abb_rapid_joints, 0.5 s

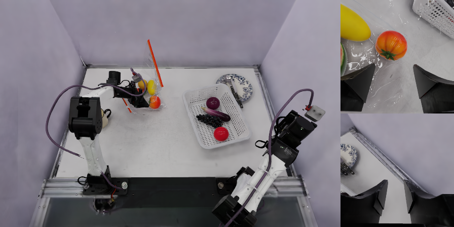R joints -45 37 42 -26 0 0, 189 -492 246, 66 -66 -35, -71 -71 0, 34. L joints -3 118 81 -23 56 26, 432 150 85, 23 -84 -49, -78 -46 42, 84. Camera -170 2 944, 52 1 -86, 0 -100 -1
T_ROB_R: MoveAbsJ [-45.2,36.9,42.3,-25.9,0.2,0.4], vmax, fine, tool0;
T_ROB_R: g_MoveTo 34.0;
T_ROB_L: MoveAbsJ [-2.8,118.3,80.9,-22.7,55.9,26.4], vmax, fine, tool0;
T_ROB_L: g_MoveTo 84.0;

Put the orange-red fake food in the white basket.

T_ROB_R: g_MoveTo 34.4;
T_ROB_L: MoveAbsJ [-1.4,125.6,85.5,-18.4,66.3,20.3], vmax, fine, tool0;
T_ROB_L: g_MoveTo 84.2;
